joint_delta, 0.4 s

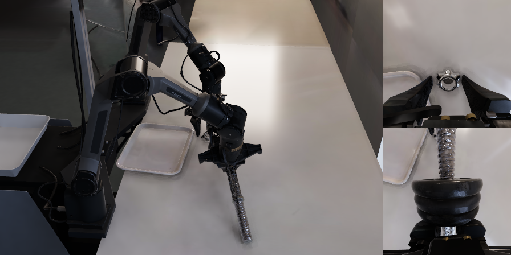R joints 10 109 -70 35 57 -115, 342 -140 82, 0 44 -90, 97 21 10, 22. L joints -34 112 -63 -4 47 -106, 276 115 15, -2 2 -100, 97 -24 -3, 65. Camera 327 -1155 841, -7 84 -53, 100 8 0

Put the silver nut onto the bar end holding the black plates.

R498493497516512498478 L497507503499487499465
